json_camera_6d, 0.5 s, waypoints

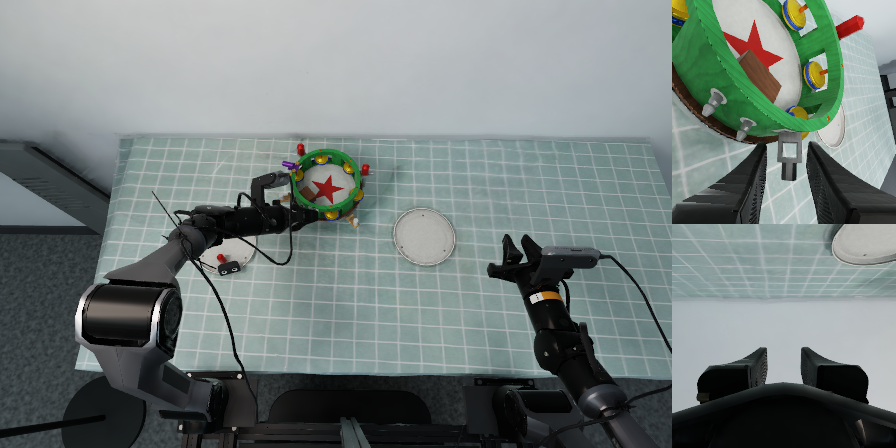R 351 35 723, 2 -70 72, -100 -2 1, 29. L -61 -17 809, 75 -8 65, 65 -5 -76, 28. Camera 851, 0 -39 -92
{"right": {"position": [0.351, 0.035, 0.723], "rotation": [-0.009, 0.716, 0.698, -1.000, -0.018, 0.005], "gripper": 0.029}, "left": {"position": [-0.061, -0.017, 0.809], "rotation": [-0.092, -0.996, -0.019, 0.653, -0.046, -0.756], "gripper": 0.028}}

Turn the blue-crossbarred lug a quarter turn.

{"right": {"position": [0.351, 0.035, 0.723], "rotation": [-0.008, 0.716, 0.698, -1.000, -0.017, 0.006], "gripper": 0.030}, "left": {"position": [-0.060, -0.017, 0.807], "rotation": [-0.095, -0.995, -0.020, 0.653, -0.048, -0.755], "gripper": 0.022}}
